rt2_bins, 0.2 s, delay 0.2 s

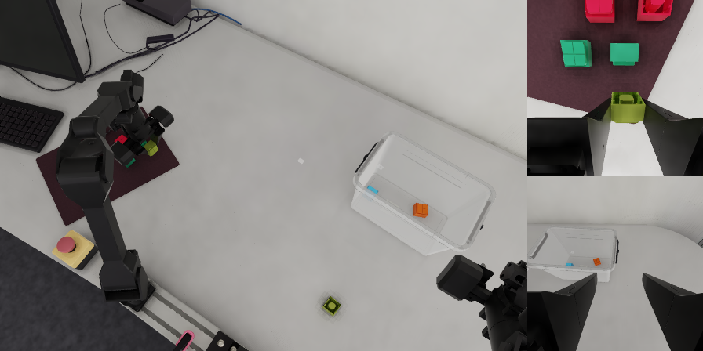R 351 -302 329, 77 -2 -63, -2 -100 0, 53. L 323 520 58, 2 1 -100, 99 -11 2, 27. Camera 53 -29 935, 37 23 -90, 53 -85 0

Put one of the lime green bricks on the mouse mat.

0 128 128 128 128 128 128 97 128 128 118 128 128 128 215
